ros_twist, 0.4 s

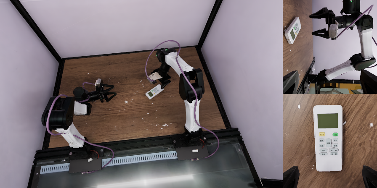R 373 -175 88, -14 22 -96, 86 51 -1, 80. L 308 115 161, 19 -98 0, 2 0 100, 74. Camera -145 -25 921, 48 -3 -88, -11 -99 -2

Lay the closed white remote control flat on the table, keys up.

right_twist: {linear: {x: 0.001, y: -0.002, z: 0.006}, angular: {x: 0.01, y: -0.02, z: 0.00}}
right_gripper: {position: 0.080}
left_twist: {linear: {x: 0.000, y: 0.000, z: 0.000}, angular: {x: 0.00, y: 0.00, z: 0.00}}
left_gripper: {position: 0.075}
